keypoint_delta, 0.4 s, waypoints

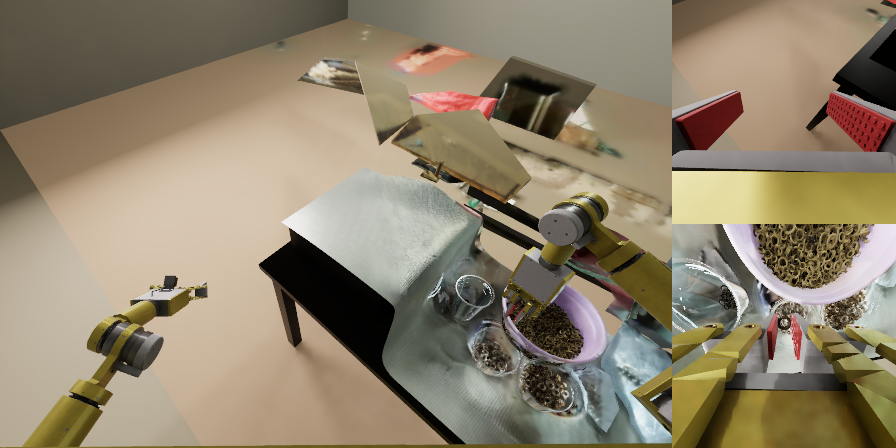R 451 750 383, 1 100 -8, 57 -7 -82, 15. L -425 801 501, -1 68 73, 100 2 0, 83. Base. Camera 927, 0 73 68, 100 0 0

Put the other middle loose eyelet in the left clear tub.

R492553488502498508493502517 L500500500500500500500500500 B500500501
